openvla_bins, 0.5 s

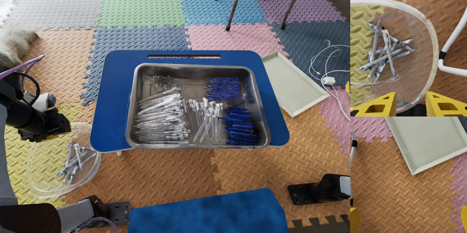R 565 -89 504, -10 -2 99, 99 -6 10, 93. L -345 47 511, 3 35 94, 92 -37 11, 24. Camera 474, 5 -45 -89

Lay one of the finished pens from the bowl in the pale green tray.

128 128 128 128 128 128 255 116 165 155 99 119 107 62
